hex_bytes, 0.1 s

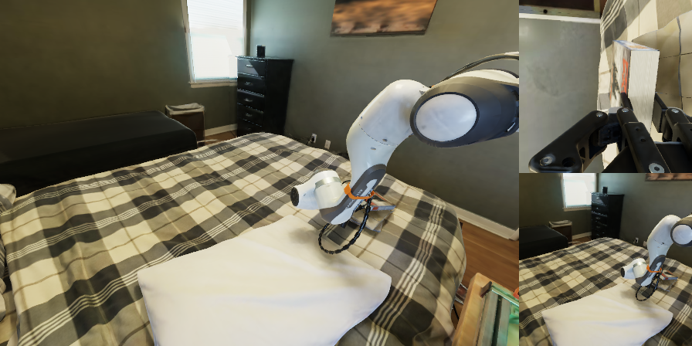R 458 524 674, 91 27 31, -24 96 -13, 24. Camera 710, 3 52 86, 100 -5 0

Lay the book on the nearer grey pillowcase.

80380B80B80880B8018DB
